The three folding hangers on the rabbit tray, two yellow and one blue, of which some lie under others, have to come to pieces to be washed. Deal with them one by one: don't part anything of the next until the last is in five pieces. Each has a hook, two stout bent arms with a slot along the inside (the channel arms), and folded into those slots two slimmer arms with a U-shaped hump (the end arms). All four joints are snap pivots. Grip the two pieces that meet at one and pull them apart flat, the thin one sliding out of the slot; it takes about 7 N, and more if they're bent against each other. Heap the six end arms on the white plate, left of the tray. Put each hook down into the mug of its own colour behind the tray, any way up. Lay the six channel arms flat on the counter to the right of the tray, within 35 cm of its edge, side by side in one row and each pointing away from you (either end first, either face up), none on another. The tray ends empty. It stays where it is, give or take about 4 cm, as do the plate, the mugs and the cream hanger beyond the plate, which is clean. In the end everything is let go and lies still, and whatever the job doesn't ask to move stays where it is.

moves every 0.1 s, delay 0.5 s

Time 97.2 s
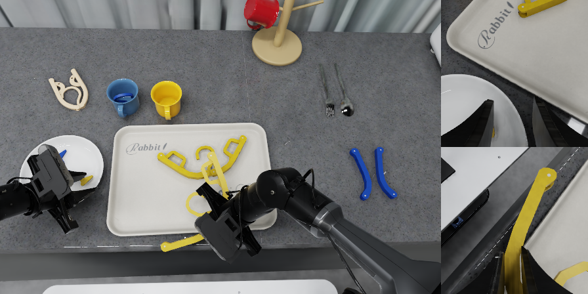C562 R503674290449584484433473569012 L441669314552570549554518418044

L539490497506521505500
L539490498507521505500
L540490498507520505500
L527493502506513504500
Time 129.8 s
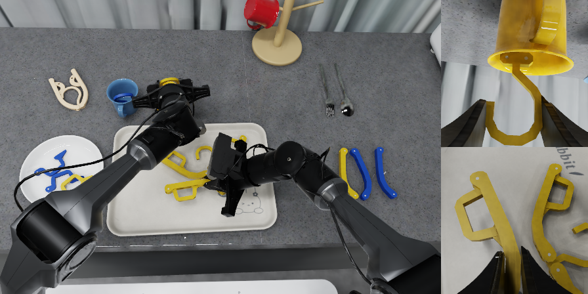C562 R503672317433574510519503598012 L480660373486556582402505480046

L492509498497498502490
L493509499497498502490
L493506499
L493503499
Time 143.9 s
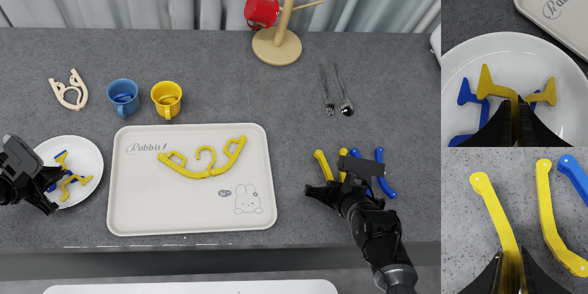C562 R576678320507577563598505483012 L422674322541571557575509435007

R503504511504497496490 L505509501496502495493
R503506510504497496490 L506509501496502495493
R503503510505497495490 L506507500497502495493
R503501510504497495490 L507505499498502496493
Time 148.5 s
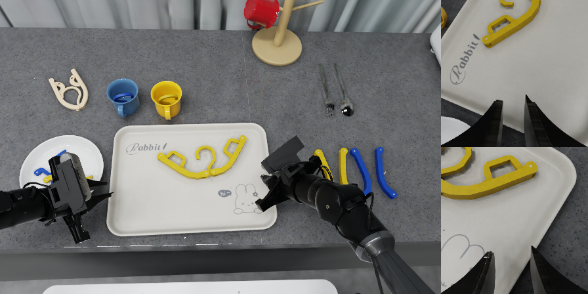C562 R537674325464577552576492565028 L453664309559568545539525411019

R455494495500475506500 L512495502502504500500
R468494492499483506500 L508497504
R470495491498485506500 L506498505
R471495490497487506500 L505499506501499500500
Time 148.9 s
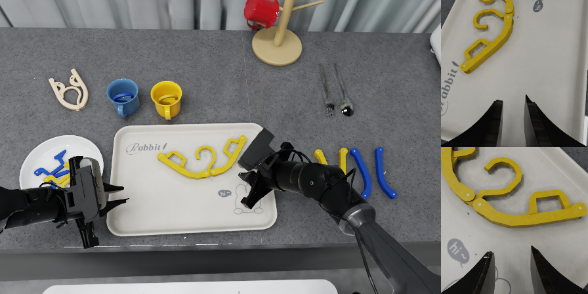C562 R523674326451578539556493583028 L461661305563568538526528407019

R472495490497487506500 L504499506
R475496489497489506500 L502499508
R478496488496491506500 L501499509
R481496488495492505500 L500499510501497499500
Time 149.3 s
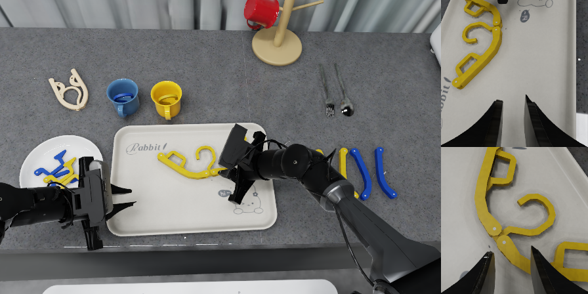C562 R512675328442576529535492593028 L465660304566567534519529406019

R483494488495493505500 L499499510501497499500
R488492487495495505500 L499499510502497500500
R489492486495496505500 L499498509502497500500
R488492486495496505500 L500498506
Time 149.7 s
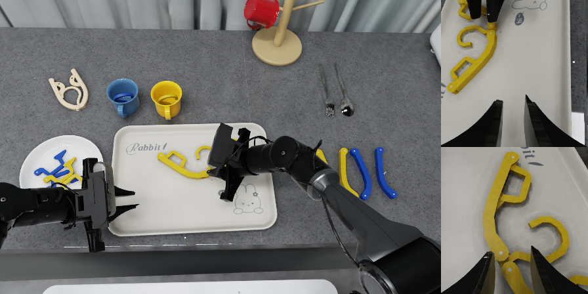C562 R505677329438575522525492597028 L466660303566568532517529406019

R487492486495496505500 L500499503
R487492486495496505500
R489490486496496505500
R491488486496497505500
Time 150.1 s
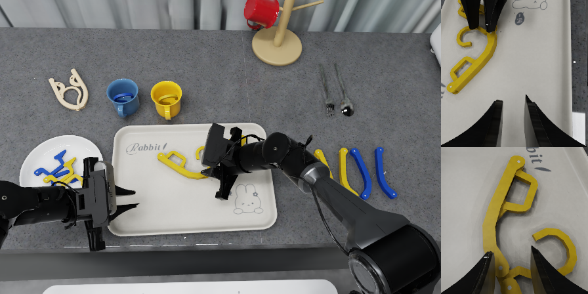C562 R502679330437575519521493598028 L466660303566568532517529406019

R493487487496497505500
R494486487496498505500
R494487486496498505500
R494487486496498505500
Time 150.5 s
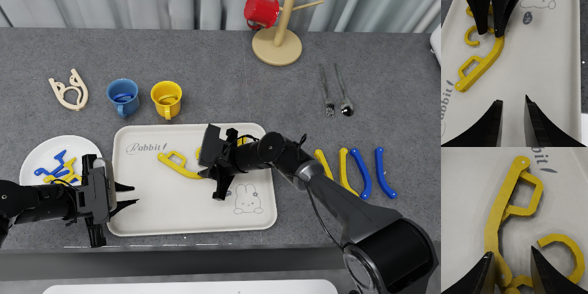C562 R500681330437576517519494598028 L466660305565567535519530406019

R495488488497498504500
R497491491498498503500
R499495494
R500498497
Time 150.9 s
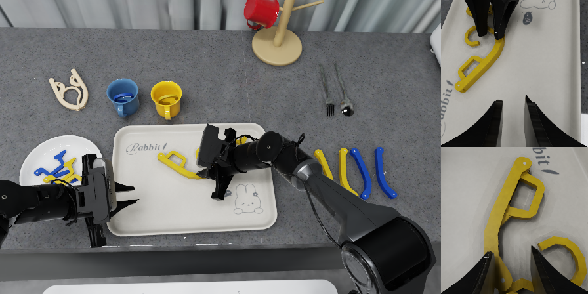C562 R499681330437576516518494598028 L466660305565567535519530406019

hold
hold
hold
hold
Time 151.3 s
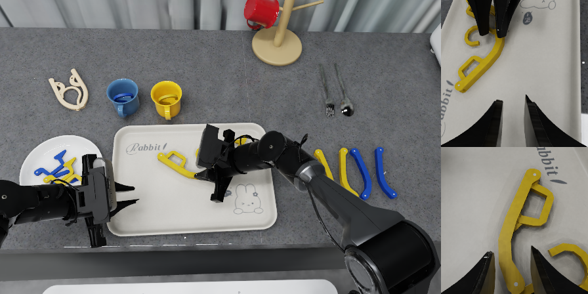C562 R498678327434574513517498599028 L466660305565567535519530406019

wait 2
R496505499499499499500
R493509499498498499500
R493510500
R493510502498499499500
R493508503499499499500
R493506504
R493507504499499499500
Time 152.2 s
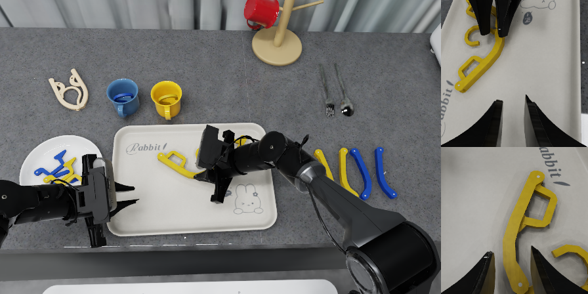C562 R497678326433573512516498599028 L466660305565567535519530406019

R493507505
R494506504499499499500
R496504504
R498502503
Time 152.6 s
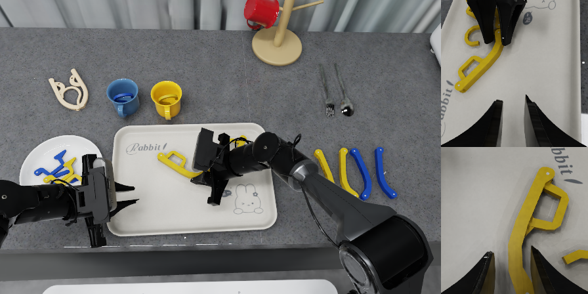C562 R496681326434574509514501599028 L466660305565567535519530406019

R499501502
R499501502
R499501502
hold
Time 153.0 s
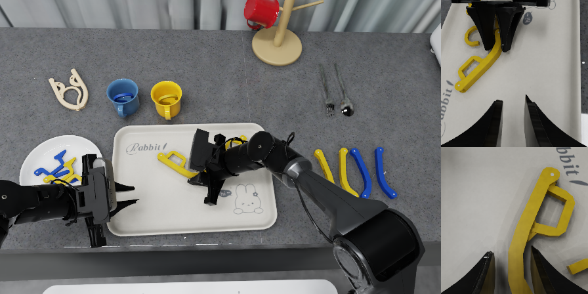C562 R494683326434575507512502599028 L466660305565567535519530406019

hold
hold
hold
R500500500500500500472
R500500500500500500472
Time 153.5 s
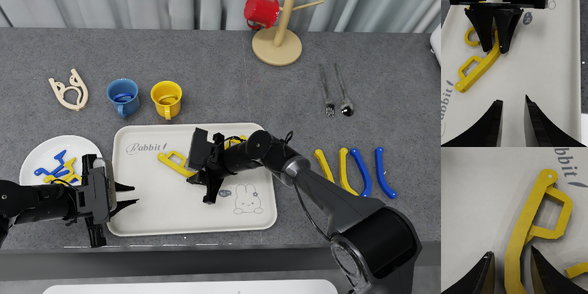C562 R493683327434575507513502599028 L466660305565567535519530406019

R500500500500500500486
R500500500500500500489
R500500500500500500489
R500500500500500500489
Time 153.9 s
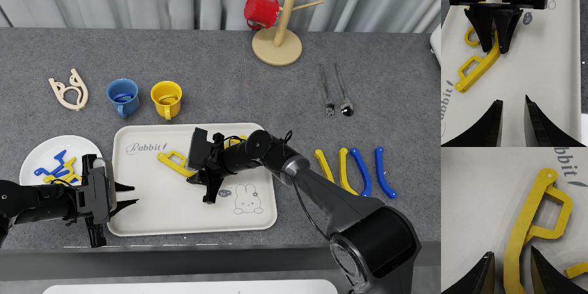C562 R493683327435575507512502599021 L466660305565567535519530406019

R500489498
R501478497501498500490
R501476483503491500490
R502476470506484500490
R502482460507480499490 L504500500499501500500
R502489456507478499490 L507501500499503500500
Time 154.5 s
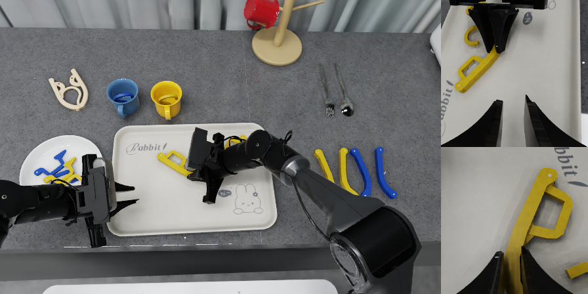C562 R493683327435575507513502599012 L466660305565567535519530406019

R502495469505484499490 L506501501
R502497473505486499490 L512502502498505500500
R502497475505487500490 L518503503497507500500
R503498476504488500490 L520503503497508500500
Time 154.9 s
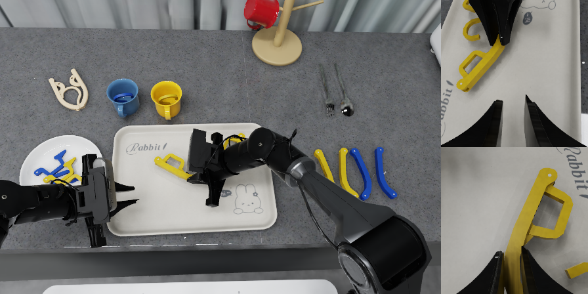C562 R493677321435576502502500600012 L466660305565567535519530406019

R502498478503489500490 L517504502497506500500
R502499482503491500490 L514504502498505500500
R501499485502492499490 L511504502498504500500
R501500488502494499490 L509503503498503500500
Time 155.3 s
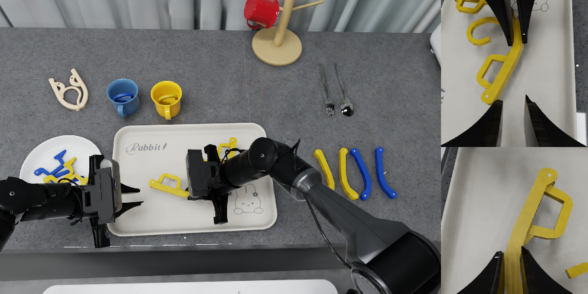C562 R494675310436576494483494598012 L469661304567568530514527405019

R501501489501495500490 L508503502
R501500490501495500490 L507502502499502500500
R501501490501495500490 L507502502499503500500
R501501490501495500490 L506502501499503500500
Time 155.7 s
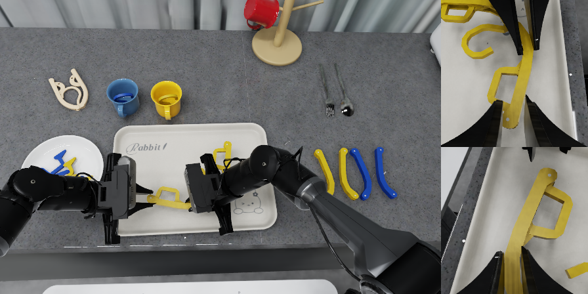C562 R495673304437577489472490596012 L474663305568570521507523403019

R501502493500497500490 L504500500
R501502495 L503498500
R501502497 L502496500
R501502497 L501496500
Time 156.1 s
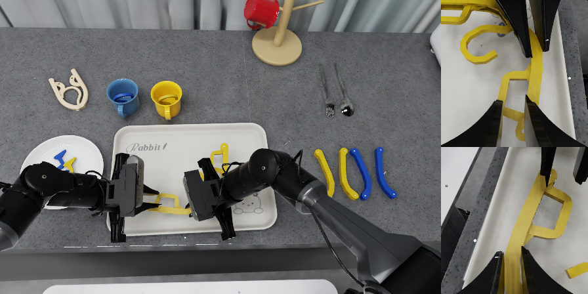C562 R495673301438577487467489594012 L477666305569571518505520402019

R501502497 L501496501
R501502497 L501496500
R500502498 L500497500
L500498499
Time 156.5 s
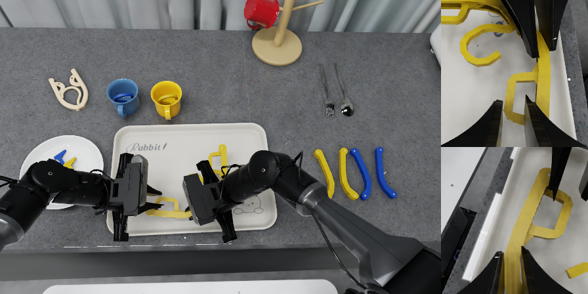C562 R495673300438578486465488593012 L478667305569571515503518402019

hold
hold
hold
L505504500498502501500
L509508501496503501500
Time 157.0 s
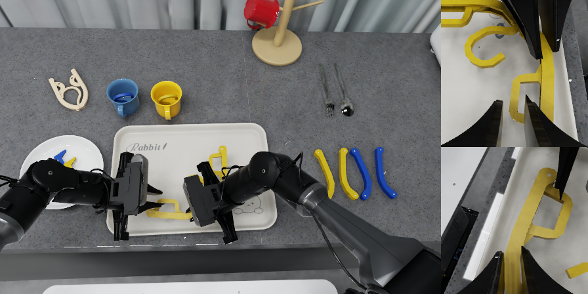C562 R495673299439578486464488593012 L478666306569571516503519402019

L512512501495504502500
L511514500495504502500
L510513500495504502500
L509512500496503502500
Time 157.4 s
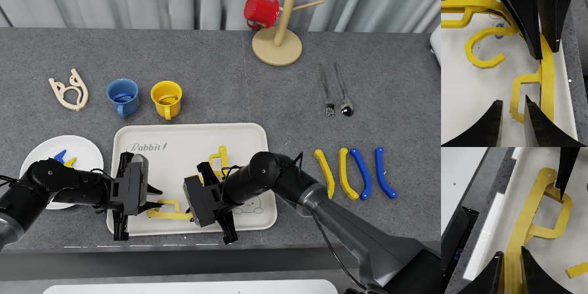C562 R495673299439578486464488592012 L478666306569571515502519402019

L505508499497502501500
L502505498
L500502499
hold
